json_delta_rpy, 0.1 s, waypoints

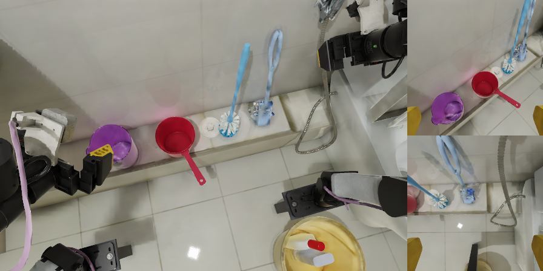R 273 -394 554, 46 1 -89, -2 -100 -2, 94. L 206 174 599, 63 -50 -59, -62 -78 0, 94. Camera 4 2 1078, 30 -8 -95, -26 -97 0

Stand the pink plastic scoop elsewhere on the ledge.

{"left": {"position": {"x": 2.6, "y": -8.3, "z": -16.9}, "rotation": {"roll": -2.4, "pitch": -2.3, "yaw": 3.0}}}
